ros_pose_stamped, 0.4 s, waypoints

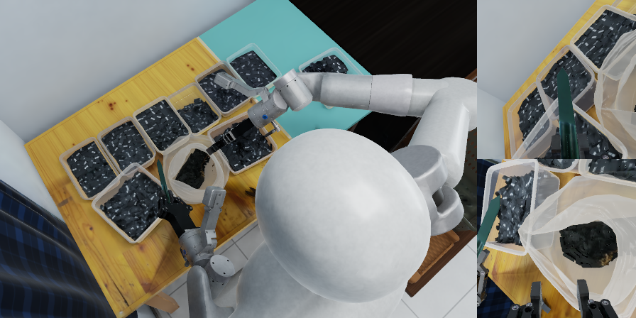R 409 -82 156, 25 75 -61, 30 -66 -69, 31. L 382 94 148, 95 -12 -29, -29 -70 -65, 15. Camera 16 159 1137, 31 -25 -92, -63 -78 0
right_pose: {position: {x: 0.4089, y: -0.0815, z: 0.1559}, orientation: {x: -0.893, y: -0.088, z: -0.181, w: 0.403}}
right_gripper: {position: 0.0311}
left_pose: {position: {x: 0.3818, y: 0.0938, z: 0.1485}, orientation: {x: -0.726, y: 0.340, z: -0.570, w: 0.181}}
left_gripper: {position: 0.0148}

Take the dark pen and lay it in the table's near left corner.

right_pose: {position: {x: 0.3875, y: -0.1166, z: 0.1374}, orientation: {x: -0.876, y: -0.303, z: -0.204, w: 0.315}}
right_gripper: {position: 0.0318}
left_pose: {position: {x: 0.3355, y: 0.1839, z: 0.1347}, orientation: {x: -0.808, y: 0.183, z: -0.555, w: 0.070}}
left_gripper: {position: 0.0086}
